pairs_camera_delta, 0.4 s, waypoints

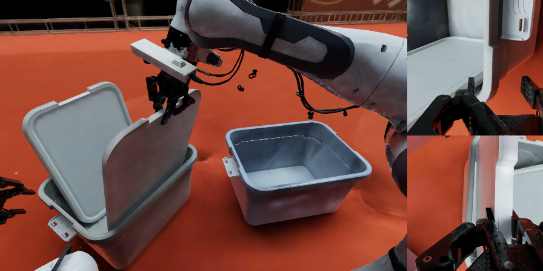R -110 -46 598, -37 80 46, -83 -51 21, 21. L -536 201 702, 38 23 89, -40 91 -7, 59. Camera 885, 0 -80 -59

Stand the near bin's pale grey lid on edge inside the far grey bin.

R: position x=-17 y=+36 z=+35 rotation rx=-1.7 ry=+5.8 rz=-1.5 grip=-21 | L: position x=+0 y=+0 z=+0 rotation rx=+0.0 ry=+0.0 rz=-0.1 grip=-1
